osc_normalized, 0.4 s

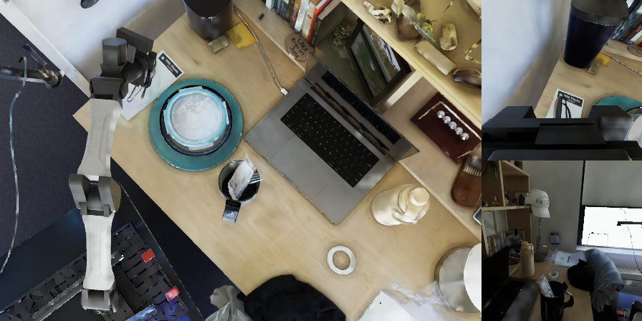R 446 444 63, 63 26 -73, 46 -89 7, 32. Camera 366 -99 1454, 10 13 -99, 80 -60 0

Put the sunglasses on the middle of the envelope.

[-0.009, -0.003, -0.051, -0.007, 0.017, 0.001, -0.74]
